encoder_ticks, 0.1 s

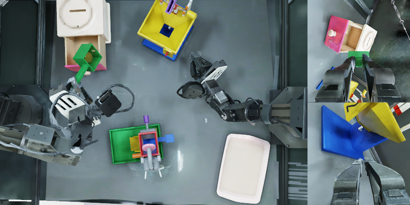R joints -3 21 50 -117 67 111, 198 -107 74, 84 49 -25, 48 -42 77, 0. L joints -16 -6 29 45 98 -50, 88 228 219, 79 19 -59, 50 36 79, 11. Camera 6 -4 876, 5 3 -100, 1 -100 -3
2011,2287,2622,711,2806,3311,0,1865,1977,2383,2562,3164,1476,11

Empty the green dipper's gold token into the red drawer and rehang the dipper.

2012,2287,2626,714,2810,3315,0,1866,1938,2457,2566,3174,1507,0
